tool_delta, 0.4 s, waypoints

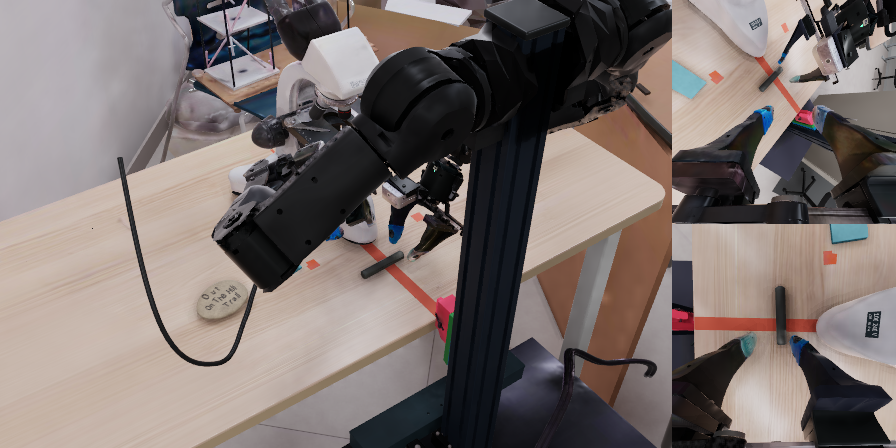R 109 919 1021, -43 84 -32, -58 1 81, 44. L 29 811 947, 55 71 44, 83 -55 -14, 49. Camera 953, 0 65 76, 100 0 0

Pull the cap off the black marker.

R499507497498499500499 L501501501500501500499
